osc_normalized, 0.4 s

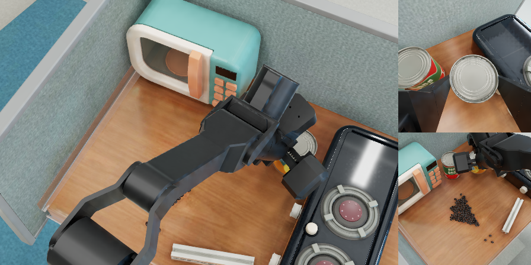R 466 -96 79, 57 -29 -77, -45 -89 0, 63. Camera 11 -173 853, 45 25 -86, 49 -87 0

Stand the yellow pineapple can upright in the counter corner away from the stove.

[-0.040, 0.052, 0.007, -0.004, -0.001, 0.056, -0.15]
